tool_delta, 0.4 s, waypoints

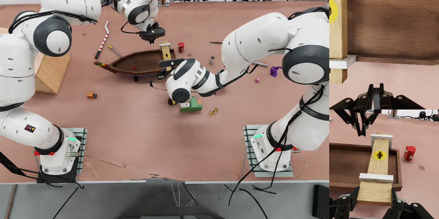R 25 913 596, -10 64 76, 99 -2 14, 57. L -77 923 797, 0 100 4, -97 0 -24, 14. Camera 1027, 0 93 37, 100 0 0

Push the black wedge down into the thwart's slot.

R500500500500500500461 L536521433500504498486
